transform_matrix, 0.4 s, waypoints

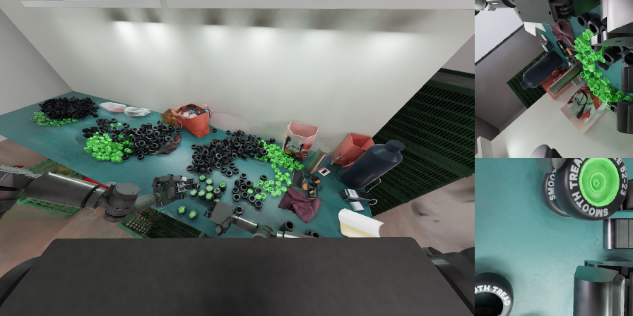R 289 95 50, 0 1 -100, -82 -58 -1, 39, tips -59 -66 137, -71 -118 137, -41 -123 129, -6 -90 64. L 413 236 244, 22 -91 35, 29 -29 -91, 54, tips -57 79 131, -66 138 126, -45 168 130, -11 105 32. Base. Camera 59 -1 829, 66 -1 -75, 0 -100 0
right matrix: 0.575 -0.818 0.000 0.289 -0.818 -0.575 0.010 0.095 -0.008 -0.006 -1.000 0.050; gripper: 0.039; thumb: -0.059 -0.066 0.137; index: -0.071 -0.118 0.137; middle: -0.041 -0.123 0.129; ring: -0.006 -0.090 0.064
left matrix: -0.933 0.286 0.218 0.413 -0.300 -0.287 -0.910 0.236 -0.198 -0.914 0.354 0.244; gripper: 0.054; thumb: -0.057 0.079 0.131; index: -0.066 0.138 0.126; middle: -0.045 0.168 0.130; ring: -0.011 0.105 0.032
base: 0.000 0.000 0.000

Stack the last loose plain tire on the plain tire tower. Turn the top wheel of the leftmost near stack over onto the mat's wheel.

right matrix: 0.572 -0.820 0.002 0.291 -0.820 -0.572 0.005 0.094 -0.003 -0.005 -1.000 0.046; gripper: 0.035; thumb: -0.059 -0.065 0.137
left matrix: -0.933 0.287 0.219 0.413 -0.301 -0.286 -0.910 0.236 -0.198 -0.914 0.353 0.244; gripper: 0.057; thumb: -0.057 0.080 0.131; middle: -0.045 0.167 0.129
